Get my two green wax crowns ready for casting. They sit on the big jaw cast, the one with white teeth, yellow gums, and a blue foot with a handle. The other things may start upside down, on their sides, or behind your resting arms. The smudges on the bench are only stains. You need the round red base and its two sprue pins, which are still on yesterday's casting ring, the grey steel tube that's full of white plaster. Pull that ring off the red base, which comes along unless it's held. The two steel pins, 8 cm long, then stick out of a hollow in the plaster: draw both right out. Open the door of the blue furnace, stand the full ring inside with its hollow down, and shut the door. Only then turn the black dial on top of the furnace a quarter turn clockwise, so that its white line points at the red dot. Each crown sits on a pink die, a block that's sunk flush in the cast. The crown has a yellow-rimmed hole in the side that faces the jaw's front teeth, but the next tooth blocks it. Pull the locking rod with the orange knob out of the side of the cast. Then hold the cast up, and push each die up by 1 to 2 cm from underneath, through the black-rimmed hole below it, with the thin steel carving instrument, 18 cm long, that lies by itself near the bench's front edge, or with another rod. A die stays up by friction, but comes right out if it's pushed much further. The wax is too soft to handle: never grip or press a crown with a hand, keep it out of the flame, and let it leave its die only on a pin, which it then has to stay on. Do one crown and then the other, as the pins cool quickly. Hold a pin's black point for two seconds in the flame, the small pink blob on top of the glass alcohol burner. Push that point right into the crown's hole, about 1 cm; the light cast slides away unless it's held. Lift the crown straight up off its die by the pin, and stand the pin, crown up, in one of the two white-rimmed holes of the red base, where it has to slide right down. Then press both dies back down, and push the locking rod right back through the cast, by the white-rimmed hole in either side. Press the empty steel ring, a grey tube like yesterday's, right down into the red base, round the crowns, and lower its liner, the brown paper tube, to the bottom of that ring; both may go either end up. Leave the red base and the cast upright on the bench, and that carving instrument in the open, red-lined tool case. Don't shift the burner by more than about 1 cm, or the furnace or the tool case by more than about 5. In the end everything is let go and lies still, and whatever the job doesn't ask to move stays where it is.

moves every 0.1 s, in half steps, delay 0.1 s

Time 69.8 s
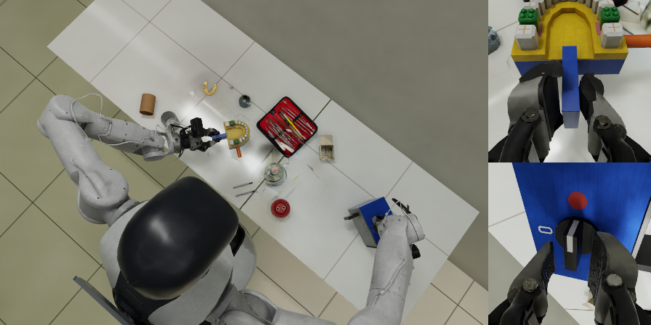C579 R624800259523597512410526465029e572708189 L481814341594527523524500403013e370738331

R468464520506494491500 L592434520501484498490
R439478544507494489500e500510477 L592436520499482498490
R417484563509494488500e503516488 L592434518499482496490
R401492575511490489505 L586440519501484498490e554528516
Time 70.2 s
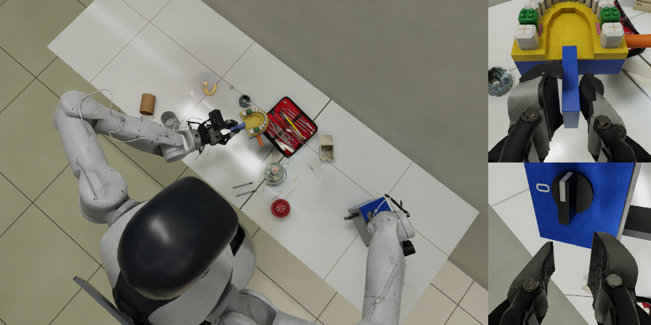C579 R616793265529594517413533464029e571707185 L499802346589527536538500407013e378740336

R400494573509490488505 L582444518501486498490e556528515
R401496575509490488506 L559462513499488498490
R401498575509490488500e509512546 L542476507498492499490
R403500576508490486500e510522554 L521490506
